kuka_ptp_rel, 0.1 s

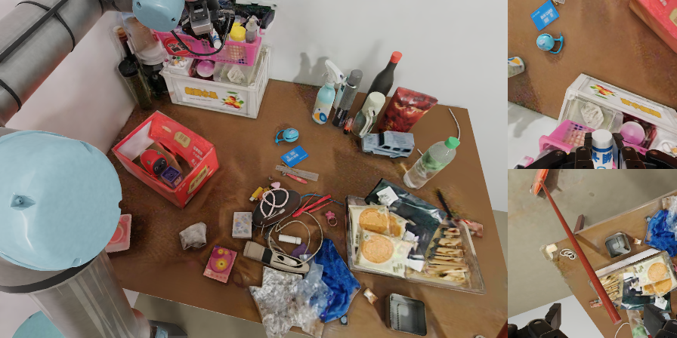R joints 44 -126 110 -94 -71 -41, 372 -372 434, 47 -1 -88, 3 100 1, 87. L joints -64 -111 -71 -67 85 -18, 727 482 352, 36 8 -93, -64 75 -18, 25. Camera 231 5 809, 42 30 -86, 58 -81 0

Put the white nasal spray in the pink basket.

R: GRIP(87.6)
L: PTP_REL {A1 0.91, A2 0.19, A3 0.29, A4 -0.19, A5 0.08, A6 3.19}
L: GRIP(0.2)
